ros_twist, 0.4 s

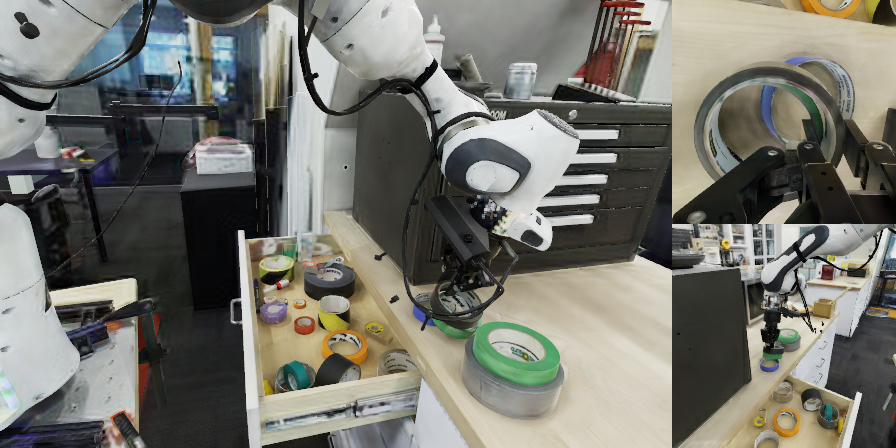R 676 -78 78, -4 39 -92, 12 92 38, 19. Camera 186 -539 439, 43 83 -36, 89 -45 4

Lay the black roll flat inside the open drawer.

twist: {linear: {x: -0.011, y: -0.008, z: 0.046}, angular: {x: 0.00, y: 0.00, z: 0.00}}
gripper: {position: 0.000}
